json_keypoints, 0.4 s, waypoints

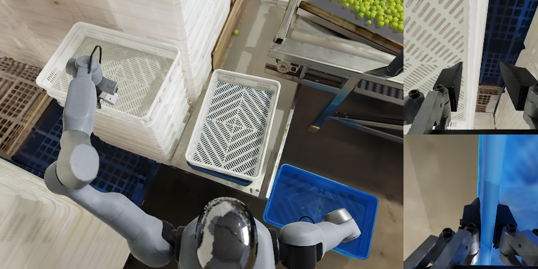R 48 -512 -235, -5 -13 -99, 93 -36 0, 11. L 543 526 568, 12 27 -96, -96 28 -4, 43. Camera 4 0 1534, 38 9 -92, 3 -100 -8
{"right": {"points": [53.4, -495.9, -115.8, 33.6, -506.0, -234.7, 62.1, -517.1, -234.6]}, "left": {"points": [529.4, 493.5, 683.1, 513.2, 534.9, 567.2, 573.6, 517.5, 569.7]}}

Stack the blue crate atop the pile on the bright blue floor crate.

{"right": {"points": [54.7, -498.2, -132.9, 40.5, -511.0, -251.8, 59.1, -518.3, -251.5]}, "left": {"points": [530.3, 494.7, 683.4, 512.5, 535.2, 567.4, 574.0, 517.3, 569.4]}}
